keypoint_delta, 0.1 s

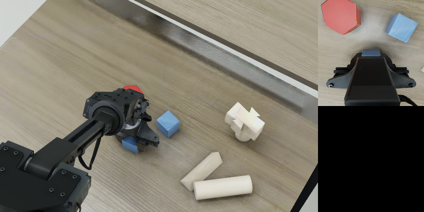R -46 826 387, 3 100 7, 91 0 -41, 30. Camera 844, 0 88 48, 100 0 0

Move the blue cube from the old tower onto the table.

R500500500507500497493500503
